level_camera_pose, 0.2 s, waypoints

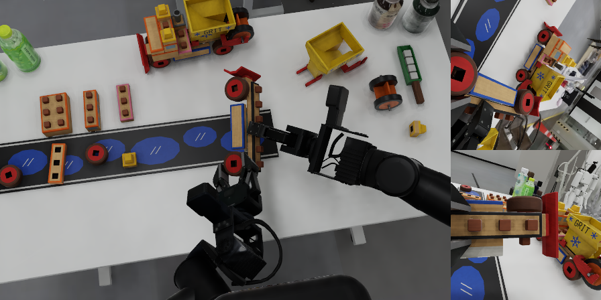R 69 970 359, -82 39 42, 49 85 19, 31. L 19 963 280, -4 40 92, 81 -53 26, 51. Camera 1113, 0 95 31, 100 0 0
R517743340418539542549585519031 L505741320496540592581447526051

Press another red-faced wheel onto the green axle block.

R517742340417538541549585519000 L505742319496540592581447526010
